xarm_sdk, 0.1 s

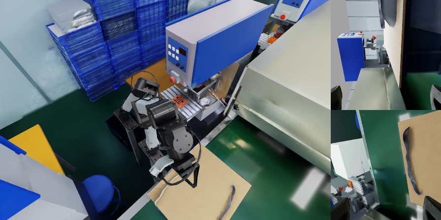R -50 -463 580, -9 -68 -72, 11 72 -69, 73. L 201 -264 264, -2 -100 -7, -1 7 -100, 89. Camera -205 -539 1164, 38 47 -80, 78 -63 0
right.set_servo_cartesian([-50.3, -463.1, 580.2, -136.4, 0.4, 172.0])
right.set_gripper_position(632)
left.set_servo_cartesian([201.1, -264.0, 264.5, -94.1, -0.9, 178.7])
left.set_gripper_position(774)

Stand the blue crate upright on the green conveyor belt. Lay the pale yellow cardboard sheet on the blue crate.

right.set_servo_cartesian([-50.3, -463.1, 580.2, -136.3, 0.4, 172.0])
right.set_gripper_position(629)
left.set_servo_cartesian([199.8, -263.9, 266.6, -93.8, -0.6, 178.6])
left.set_gripper_position(778)
